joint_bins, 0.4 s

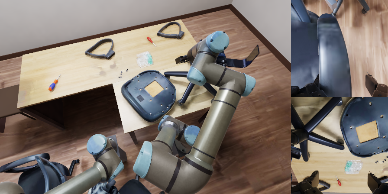R joints 44 -128 110 -96 -70 -40, 379 -261 440, 50 9 -86, -20 98 -1, 87. L joints 200 -39 80 -121 -87 23, -497 772 -89, 3 -17 -98, -98 -19 0, 76. Camera -165 -5 1083, 46 -2 -89, -8 -100 -2

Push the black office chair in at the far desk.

128 128 128 128 128 128 255 126 127 131 118 124 121 221
